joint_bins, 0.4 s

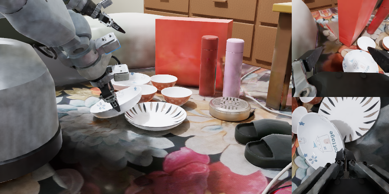R joints -84 55 -16 107 66 -6 39, 227 -85 65, 47 22 -86, -15 -93 -33, 4. L joints 92 -65 -46 -106 -18 24 22, 423 339 221, 79 -20 -58, -23 -97 2, 101. Camera -91 -918 444, 41 84 -36, 90 -44 0

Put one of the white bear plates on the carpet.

122 114 137 155 143 120 138 0 128 128 128 128 128 128 128 255
